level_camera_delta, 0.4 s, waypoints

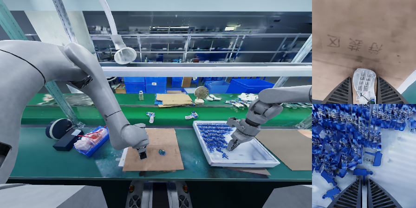R 497 575 338, -1 100 0, 97 1 24, 11. L -111 592 395, -13 86 49, -95 3 -31, 47. Base. Camera 617, 0 55 84, 100 0 0

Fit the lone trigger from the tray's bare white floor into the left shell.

R500500500500500500490 L500500500500500500494 B500500500
